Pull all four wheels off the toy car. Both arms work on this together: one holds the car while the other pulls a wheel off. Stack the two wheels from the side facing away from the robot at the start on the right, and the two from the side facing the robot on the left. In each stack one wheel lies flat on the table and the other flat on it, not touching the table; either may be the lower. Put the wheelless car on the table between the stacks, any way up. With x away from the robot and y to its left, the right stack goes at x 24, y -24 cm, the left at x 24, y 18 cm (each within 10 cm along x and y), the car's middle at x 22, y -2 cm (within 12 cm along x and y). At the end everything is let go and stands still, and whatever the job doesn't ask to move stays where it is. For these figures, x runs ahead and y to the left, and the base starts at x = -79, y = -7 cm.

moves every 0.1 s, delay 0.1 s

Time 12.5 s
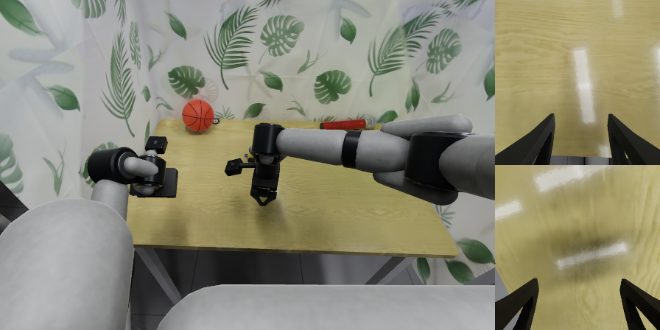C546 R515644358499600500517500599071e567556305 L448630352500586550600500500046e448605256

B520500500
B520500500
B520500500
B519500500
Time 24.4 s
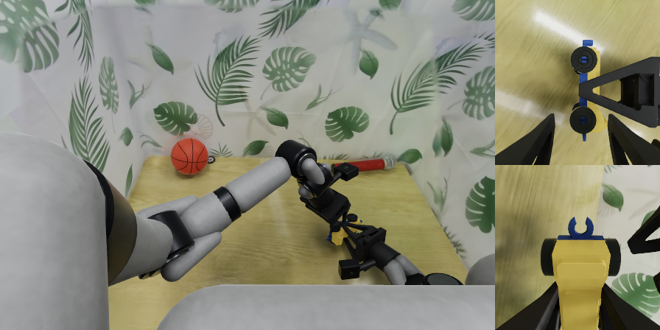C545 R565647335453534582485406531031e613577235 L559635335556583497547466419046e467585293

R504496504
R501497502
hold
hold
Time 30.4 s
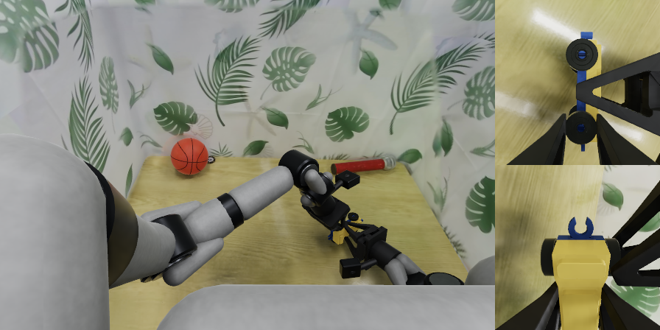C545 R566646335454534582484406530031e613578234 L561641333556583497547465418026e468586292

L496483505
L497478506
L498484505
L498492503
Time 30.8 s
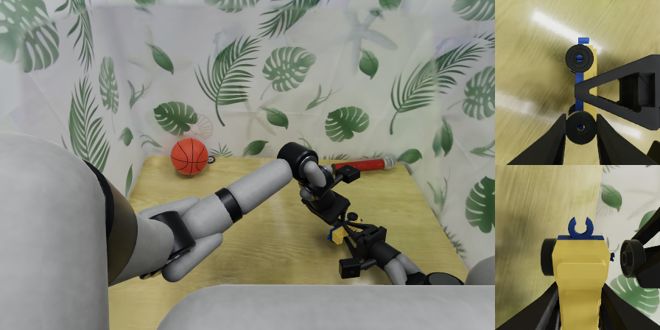C545 R565646335453534582484406530031e613578234 L560636334556583496546465418026e468585293

L498497501
L499496501
L499496501
L499496501
L499497501
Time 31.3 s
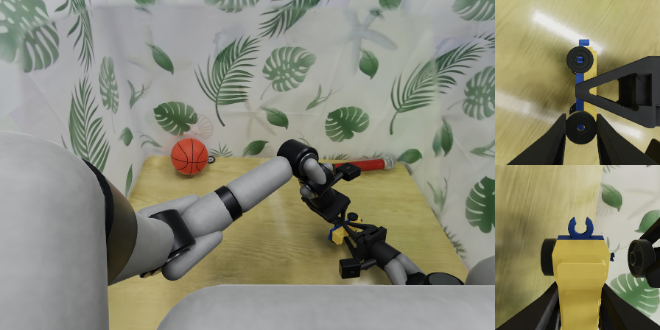C545 R566646335453534582484406530031e613578234 L560635334556583496546465418026e468584293

L500498500
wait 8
L497502512503499502490
L495506524506498504490
L493511533509497506490
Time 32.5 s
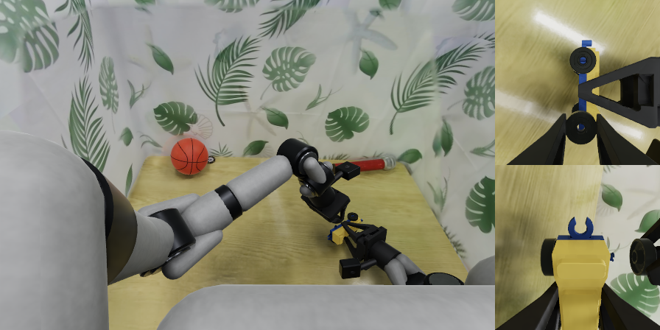C545 R566646335453534582484406530031e613578234 L559635337555584499548468418026e468583294

L494512534509498506490
L497510527507499504490
L498516522508499504490
L498524521509498505490
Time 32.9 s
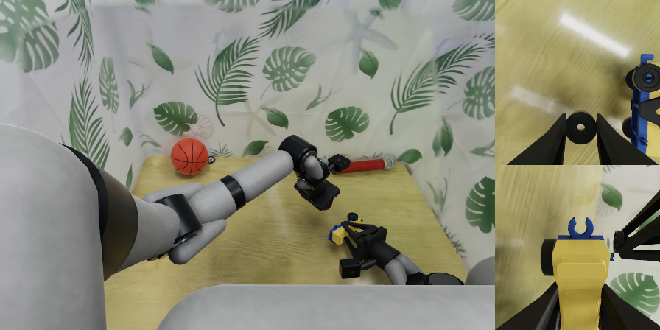C545 R566646335453534582484406530031e613578234 L556640350548587511553482417026e471580297

L497523515507499505490
L499524510506499504490
L501525507506499503490
L500526504504499504490
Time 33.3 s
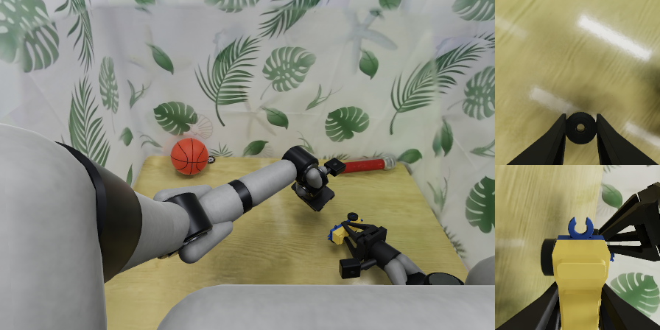C545 R566646335453534582484406530031e613578234 L555651357542588522556494418026e475580297

L499520502503500503490
L501514503503500501490
L502512502
L500512500501500501490
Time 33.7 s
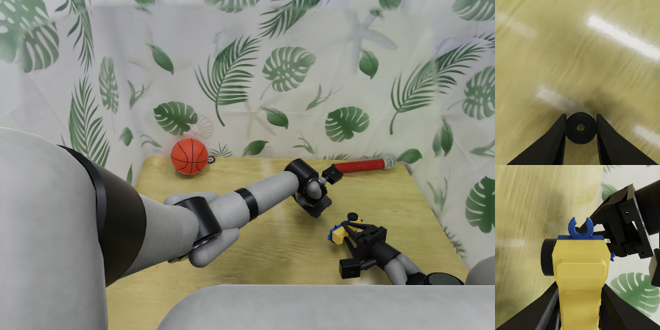C545 R566646335453534582484406530031e613578234 L555658358540588525557498418026e478581296

L500509500
L502507500501501501490
L502507500
L502505499
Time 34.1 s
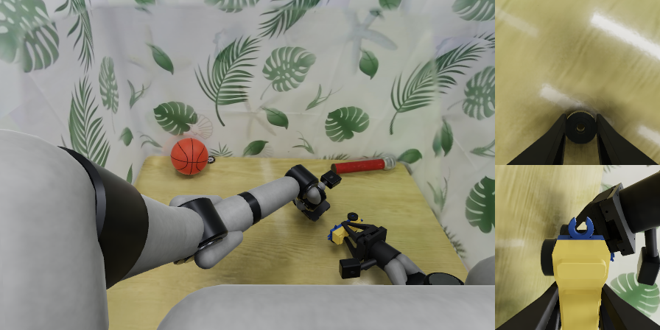C545 R566646335453534582484406530031e613578234 L554662358538589526558500418026e480581296

L501505499
L501506499
L501504499
L501501499
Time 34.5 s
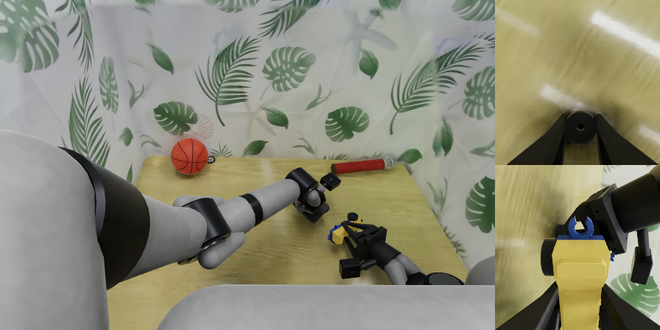C545 R566646335453534582484406530031e613578234 L554664358538589526557500418026e481581296

hold
hold
hold
L500499499501501500522
L500497500501500500522
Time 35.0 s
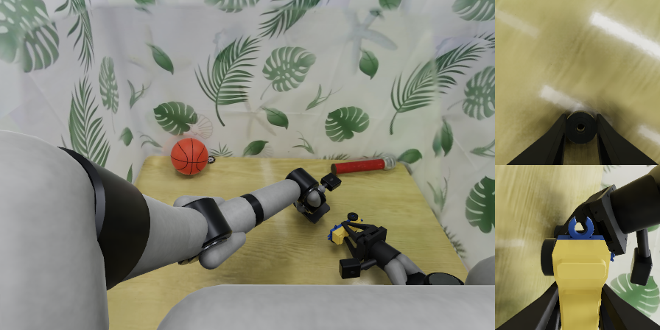C545 R566646335453534582484406530031e613578234 L555664358538589526557500418028e481581296

L502486498499500499517
L502476498498501499500
L504462496496502497500
L505454496494502496500
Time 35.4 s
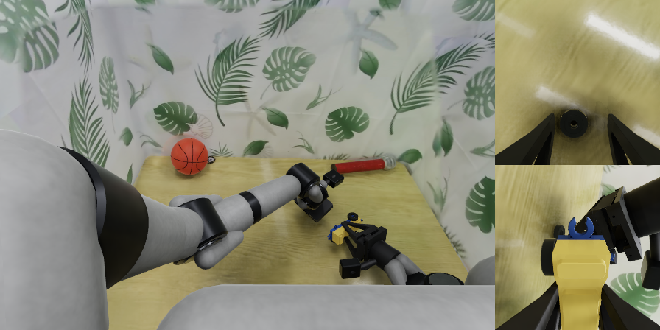C545 R566646335453534582484406530031e613578234 L556656357541588522556495417046e479580297

L511453491492503494500
L516456486490504493500
L521468480490504494500
L525477478491503494500
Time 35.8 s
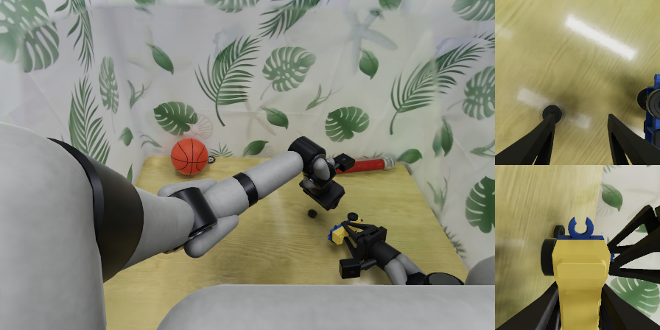C545 R566646335453534582484406530031e613578234 L561641353548587512552482417046e477578299

L525484478492503494500
L523486480492503495500
L519489483493502496500
L518490485494502496500
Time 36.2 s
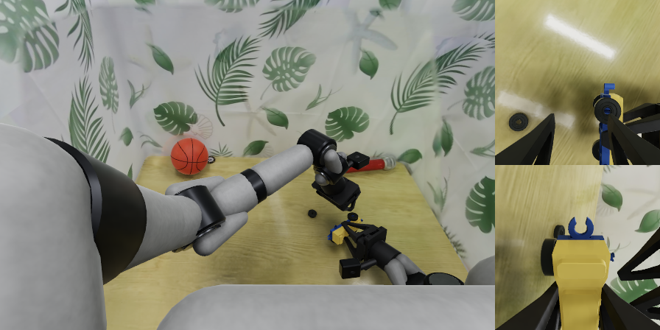C545 R566646335453534582484406530031e613578234 L569636346554584502548471417046e480577299

L510496489496501498500
L504503492
L502507494
L501509495
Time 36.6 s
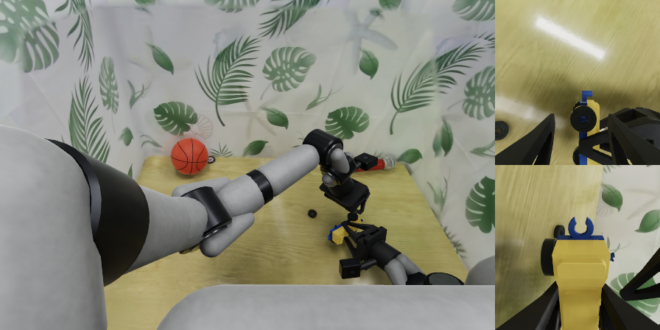C545 R566646335453534582484406530031e613578234 L572635343556583498546466418046e482578299

L502506496
L503506496
L503506496
L502506496
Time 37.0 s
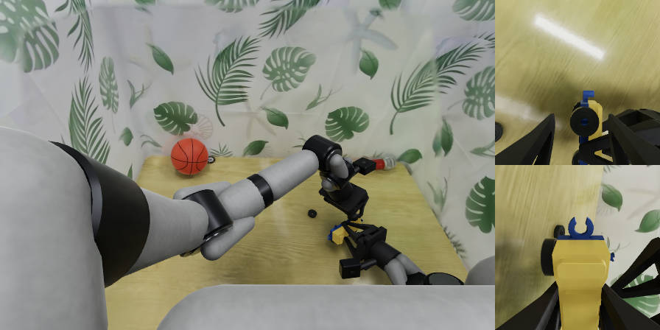C545 R566646335453534582484406530031e613578234 L573639342556583498547466419046e482579298

L502504496
L501502497
L501500498
L502499498
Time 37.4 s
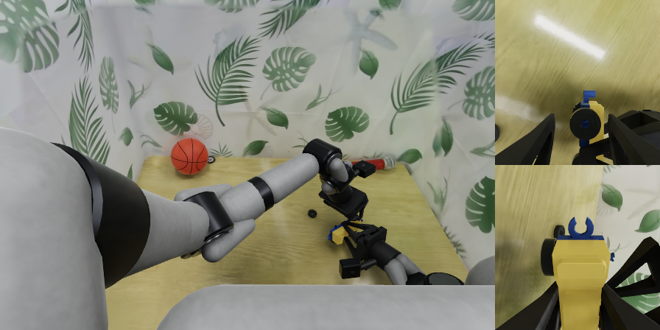C545 R566646335453534582484406530031e613578234 L573640341556583497547466418046e482579297

L501499498
L501499499
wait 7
L500498500
L500498500
hold
L500498500
L500498500
L500498500
hold
hold
hold
L500499499500500500464
L501499499500500500464
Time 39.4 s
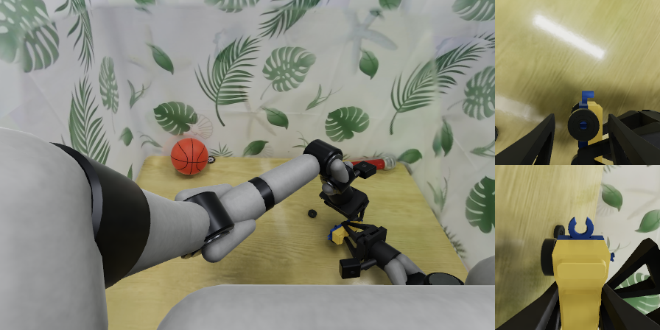C545 R566646335453534582484406530031e613578234 L573640341556583497547466418039e483579297

L501499499500500500477
R500498500 L500498500500500500485
R500498500 L499494502500500500485
L498490503500500500485
L497484505
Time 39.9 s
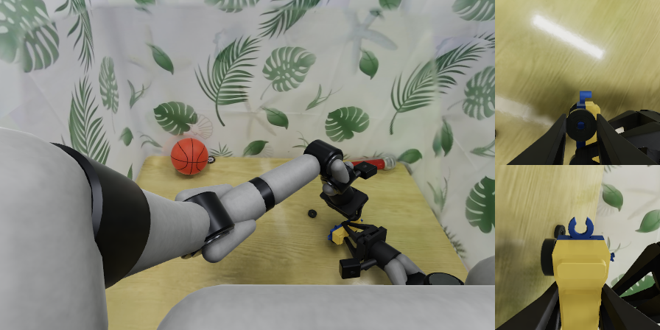C545 R566646335453534582484406530031e613578234 L574640341556583497546466418026e483579298

L497478506
L499484504
L499492503
L498498500
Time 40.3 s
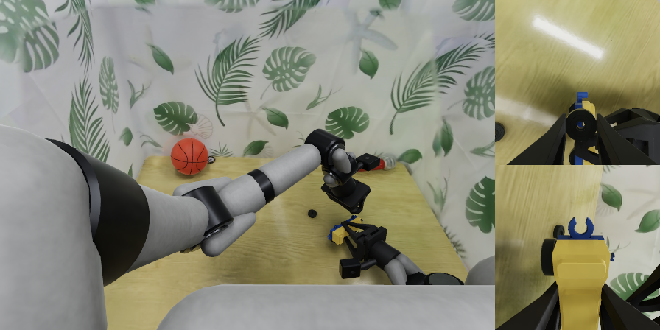C545 R566646335453534582484406530031e613578234 L573634342556583497545466417026e482577299

L498498500
L499498500
L499498501
L499498501
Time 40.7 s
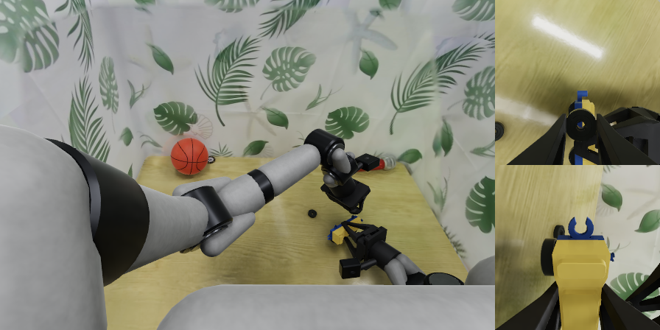C545 R566646335453534582484406530031e613578234 L573634342556583496545466418026e482577299

hold
hold
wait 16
L492502508503499502490
L483506515505498504490
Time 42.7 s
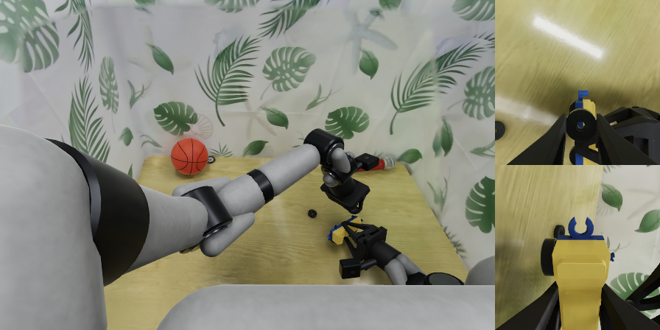C545 R566646335453534582484406530031e613578234 L573634342556583497546466418026e481577299

L475511521508497506490
L472511526511497506490
L478508521509498505490
L480514518509498505490
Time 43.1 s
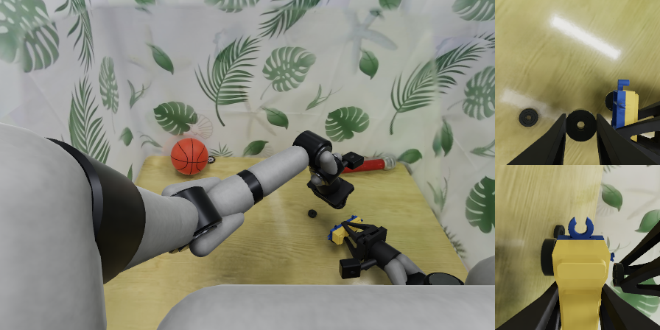C545 R566646335453534582484406530031e613578234 L564639349551586507551476418026e478578299

L481521518510498506490
L485519513508498505490
L486525509506498506490
L493525506506499504490
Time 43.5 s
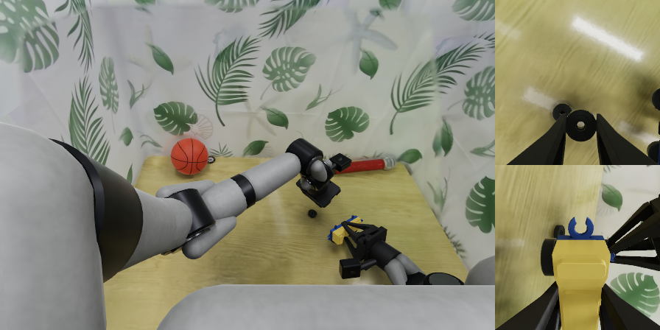C545 R566646335453534582484406530031e613578234 L556646356544588519555490417026e476579298

L494524504506499504490
L498515503505500503490
L500512503503500502490
L501510502
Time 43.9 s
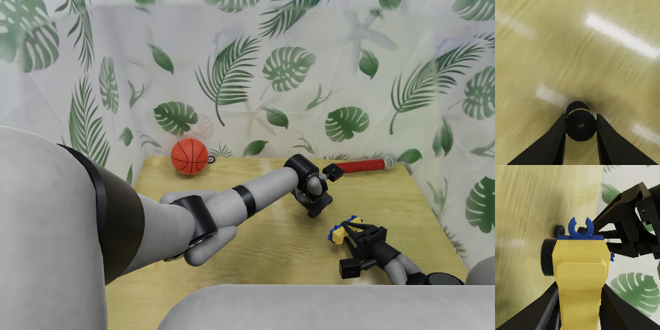C545 R566646335453534582484406530031e613578234 L554654358540589524557497418026e477580297

L501509501502500500490
L501507501
L500507501
L501506501502501501490
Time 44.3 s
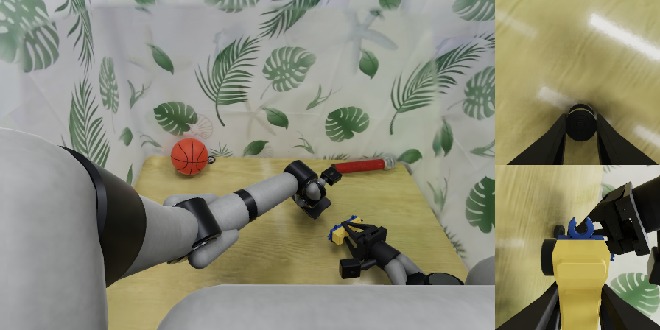C545 R566646335453534582484406530031e613578234 L554658358539588526558498418026e478581296

L501503501
L503503500
L502504500
L502503499
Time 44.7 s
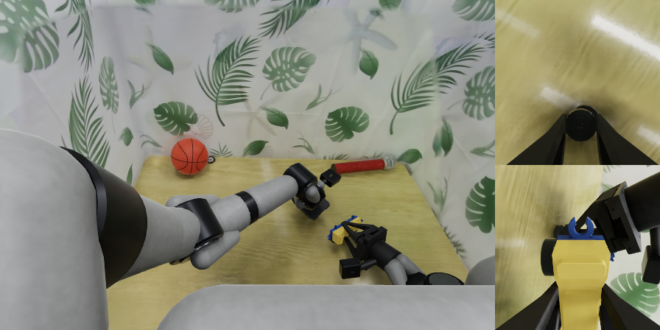C545 R566646335453534582484406530031e613578234 L553660359538588527558500418026e479581296

L502501499
L503499500
L503499500
L502499500
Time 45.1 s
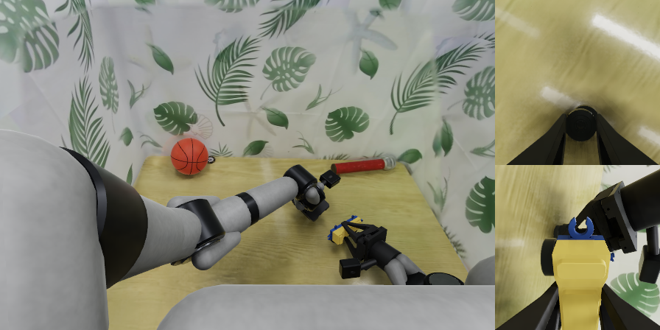C545 R566646335453534582484406530031e613578234 L553661358538588527558500418026e479581296

L502498500
L502498499
hold
hold
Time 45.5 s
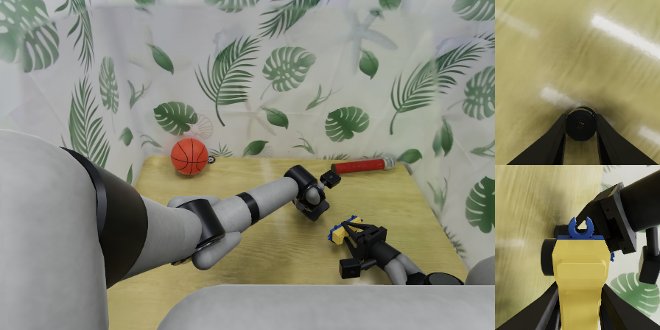C545 R566646335453534582484406530031e613578234 L554661358539588527557500418026e479581296

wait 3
R500499500489508519490 L500498500500500500522
R500499500478516538490 L500497500500500500522
R499498500474519546490e492509486 L499493500500500500517
R499499499474519546490e490511483 L497490500
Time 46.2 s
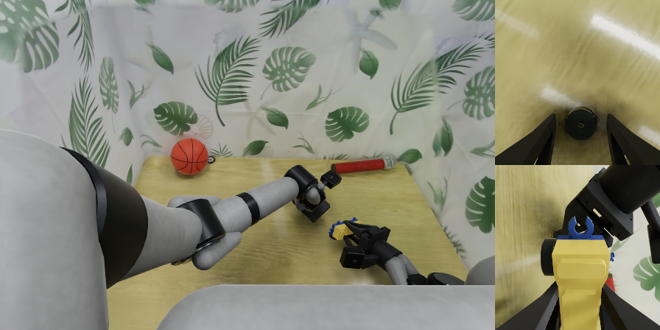C545 R566646336454534582521415548031e613578234 L554661358539588527557500418045e479581296

R497501496474519547490 L493482500
R494501494474519548490 L487478500
R496497498474519547490 L481473502
R496496499474518547490 L478470502
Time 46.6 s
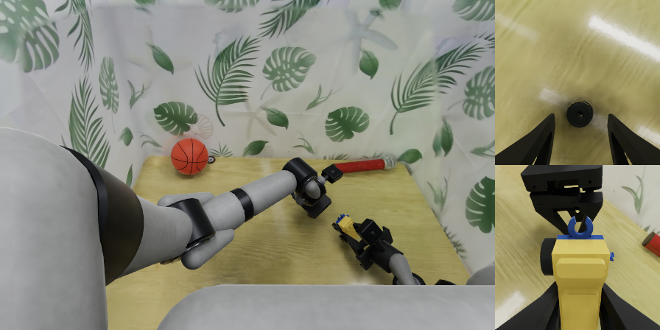C545 R567646336454534582578471555031e610581229 L553653358540588526556499417046e474581296

R498498499474518545490 L475469503
R497500497475518544490 L474469502
R496499497485511527490 L481479503
R485499500492502513490e502497507 L480479503
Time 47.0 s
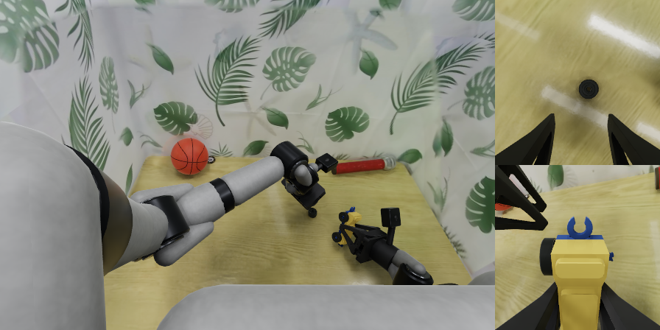C545 R567646336455534583586539531031e610581228 L546642357540588526556499417046e465579296

R475498503494498509490e500500512 L476475501499498501500
R481497505496498506490 L481480503e487500496
R481492511497499507490 L480485505500496501500e489503494
R469495510494498510490 L478489498499496499500
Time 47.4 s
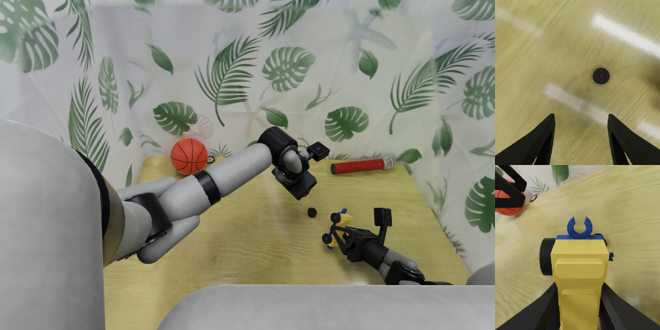C545 R560647336450535579581552528031e610582230 L539634359539588527557500418046e459578296

R470496508494498510490 L479490497498496499500
R473494511495498510490 L471494502499494500500
R469496511493498511490 L470495500498493499500
R469495509494498511490 L472497499498493500500
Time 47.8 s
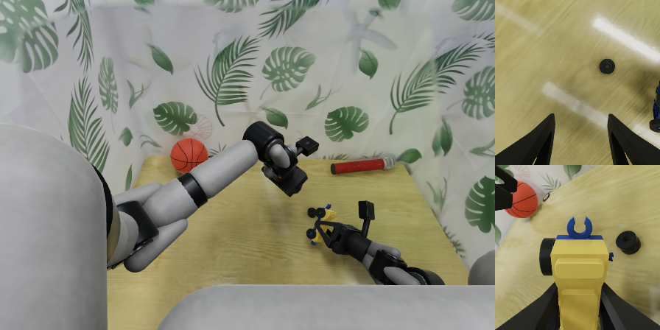C545 R549647339443535574572565525031e606586234 L531630358540587528562497421046e454580293

R470494511494498510490 L471500499498493500500
R467496511493498511490 L470499498498492498500
R469494509494498510490 L471499499498492499500
R471495510494498510490 L470501498497492500500
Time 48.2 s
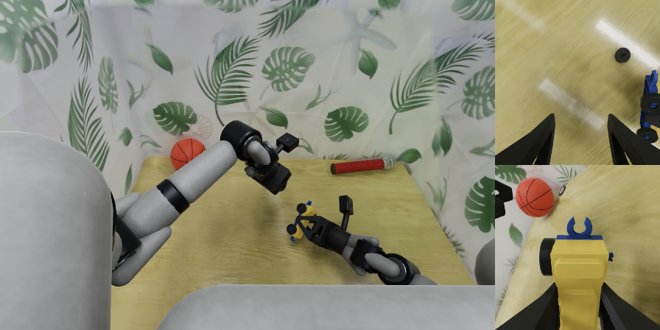C545 R534646343435532569559578520031e600592239 L519629359538587531570494429046e448583288

R467496511493498511490 L469500498497492499500
R469495509494498511490 L472498499498493499500
R468494509494498511490 L472501497498493499500e493510484
R466496510493497511490 L471501495498492499500e494512482
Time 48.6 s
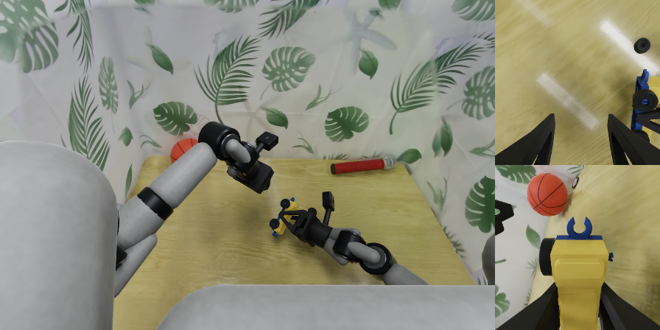C545 R525647345429529564549586514031e595596244 L510629359537587531576491436046e444585284

R468495508494497510490 L474501496498494499500
R468492510494498511490 L476504491497495500500
R466494511493498512490 L475503488498494499500
R467494508494497510490 L478504488499495499500
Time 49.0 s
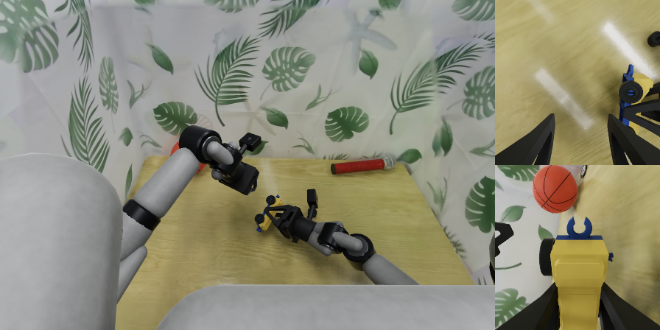C545 R513647348424525560536593506031e588600250 L501629358537587533581488442046e441589278

R470492507495497510490 L482507486498497500500
R473493508495498509490e479506512 L485504487
R474494506495498508490e480505511 L487503488499498500500e497506484
R478494505496498507490 L489503489e499507486
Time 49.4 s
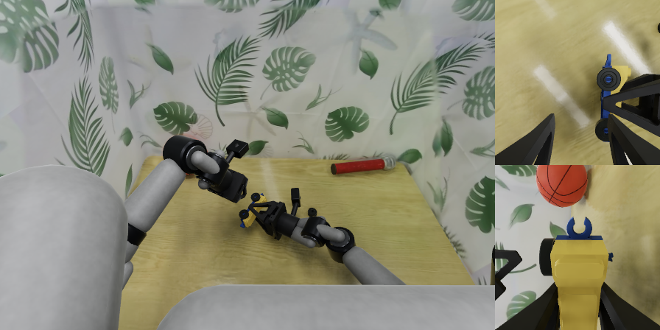C545 R502647351419520555523597499031e580603255 L494632353536587533583486446046e438591272

R488495505498499504490 L494503492
R489495503499499504490 L495501494
R487494501498498504490 L493500495500499501500
R487495501498498504490 L493501494
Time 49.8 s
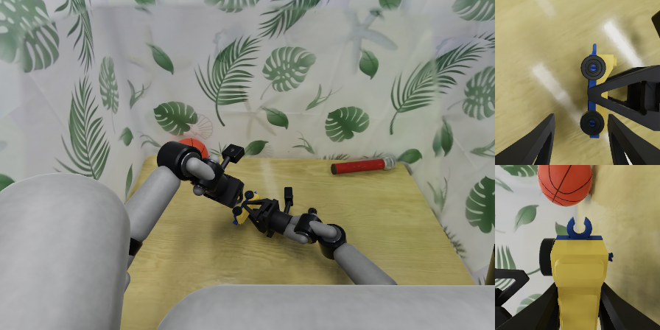C545 R498647352418517554518598496031e576604258 L492633350536587533583485447046e437593268

R489494502499499503490 L495501494
R489495502499499503490 L493500495500498500500
R488495501498498504490 L493500496
R489495501498498504490 L495501495
